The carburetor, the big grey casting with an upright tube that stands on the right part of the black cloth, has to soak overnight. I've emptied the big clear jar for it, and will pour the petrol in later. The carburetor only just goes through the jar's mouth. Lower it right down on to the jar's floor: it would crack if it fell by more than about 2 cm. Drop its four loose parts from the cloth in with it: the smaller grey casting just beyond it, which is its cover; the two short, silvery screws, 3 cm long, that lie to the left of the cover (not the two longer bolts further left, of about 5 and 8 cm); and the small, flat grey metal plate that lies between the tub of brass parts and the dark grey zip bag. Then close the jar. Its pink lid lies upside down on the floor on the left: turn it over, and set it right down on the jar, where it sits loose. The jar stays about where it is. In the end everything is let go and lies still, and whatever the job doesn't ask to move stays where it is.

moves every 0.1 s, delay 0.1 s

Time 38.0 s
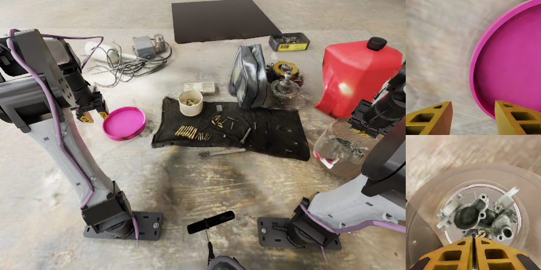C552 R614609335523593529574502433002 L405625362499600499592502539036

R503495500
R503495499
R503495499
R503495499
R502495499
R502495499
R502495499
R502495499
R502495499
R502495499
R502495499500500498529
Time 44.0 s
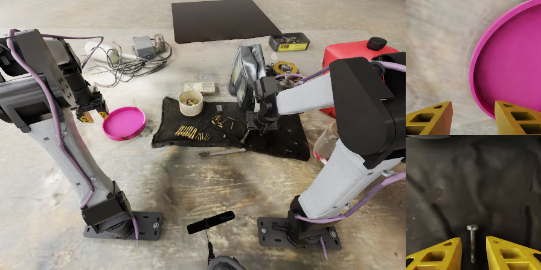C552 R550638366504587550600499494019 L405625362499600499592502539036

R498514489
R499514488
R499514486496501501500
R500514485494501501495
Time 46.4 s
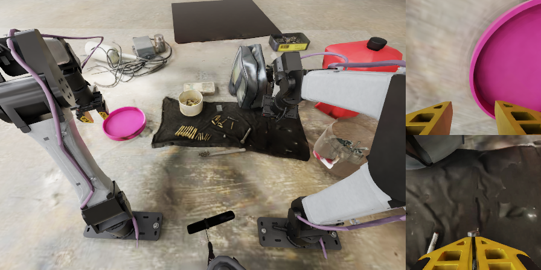C552 R564615359512588546596501474003 L405625362499600499592502539036

R561447465495527502500
R563450466497525502500
R564455465498523502500
R567468463499518501500
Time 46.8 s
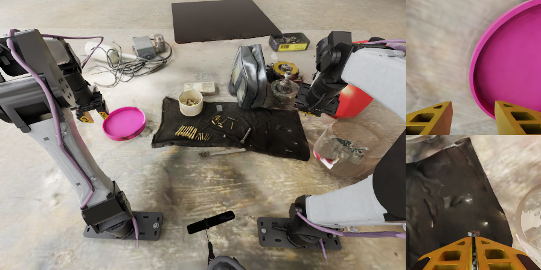C552 R586602349522591535584500446003 L405625362499600499592502539036

R567477465500512501500
R562485470501507500500
R559487477502503499500
R541501490503499499500
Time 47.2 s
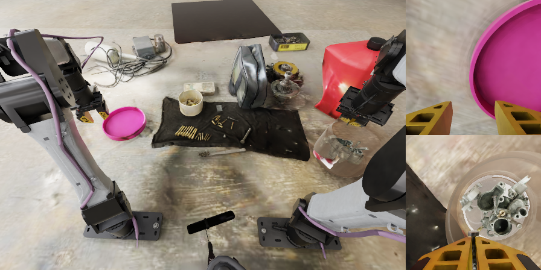C552 R609601335526593526572499430003 L405625362499600499592502539036

R527514499504496499500
R512517506505494498500
R506516509506495497500
R507504511506496496500
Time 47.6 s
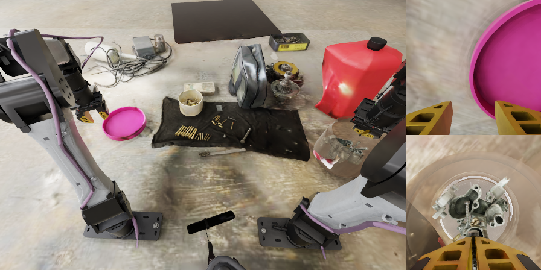C552 R613609332523594523573499431003 L405625362499600499592502539036

R509495512507498496500
R509490512507498496500
R507490510506498496500
R507491508506498497500
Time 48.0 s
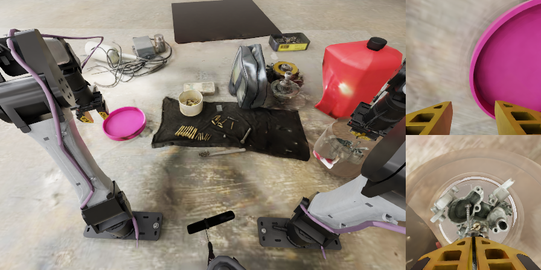C552 R614610333524594525573499432003 L405625362499600499592502539036

R506491507505499497500
R506491507505499497500
R505491507505499497500
R505491507505499497500
R505491507505499497500
R505491507505499497500
R505492506505499497500
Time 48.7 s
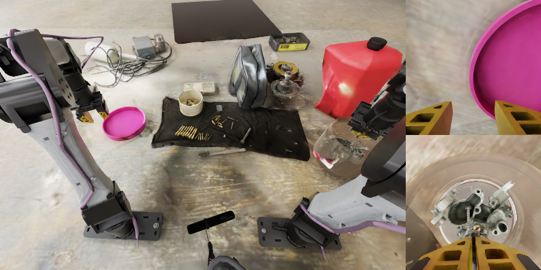C552 R614609333525593526573500432003 L405625362499600499592502539036

R504492506504499498500
R503493504503499498500
R503493503
R503493502
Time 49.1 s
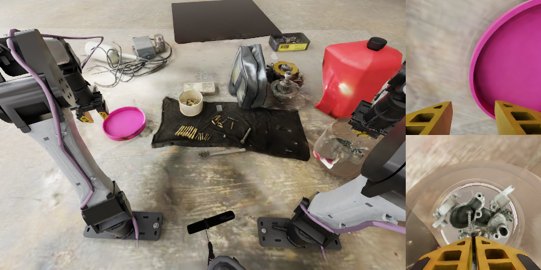C552 R615609334525593527574500433003 L405625362499600499592502539036

R503494502
R503493503
R502493503
R502493503
R502494503
R503494503
R502493503
R502493502
R502494502
R502494502502500499528
R502494502502500499528
R502494503503500499517
R502494502
